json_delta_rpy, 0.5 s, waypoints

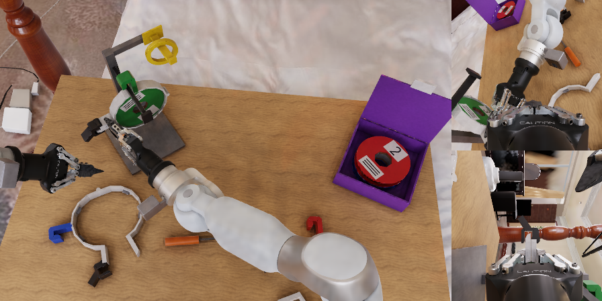R 640 311 214, 58 82 2, -2 -1 100, 20. L 503 279 255, 39 -59 -71, -86 3 -50, 0. Camera 154 -41 1076, 47 8 -88, 16 -99 0

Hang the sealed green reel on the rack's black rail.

{"right": {"position": {"x": -3.5, "y": 2.6, "z": -11.7}, "rotation": {"roll": 0.0, "pitch": 0.1, "yaw": 0.3}, "grip": 0.00}, "left": {"position": {"x": 0.1, "y": -0.1, "z": 0.3}}}
